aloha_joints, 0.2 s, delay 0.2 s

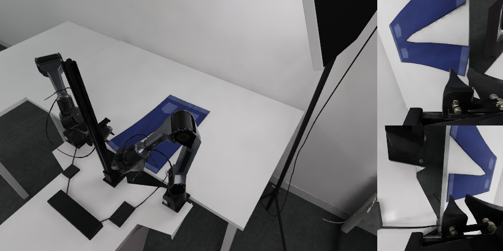R joints 128 76 -29 -40 64 54, 12 -110 78, 51 21 -83, 84 8 54, 32. L joints -117 74 -31 37 64 -37, 40 113 86, 51 -14 -85, -84 14 -53, 32. Camera -423 -622 1002, 58 37 -73, 55 -83 1
[-2.045, 1.296, -0.539, 0.642, 1.124, -0.652, 0.32, 2.227, 1.334, -0.499, -0.704, 1.109, 0.946, 0.32]

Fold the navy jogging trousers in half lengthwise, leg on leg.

[-1.614, 1.192, -0.521, 0.687, 0.966, -0.446, 0.32, 2.062, 1.320, -0.575, -0.631, 1.089, 0.938, 0.32]
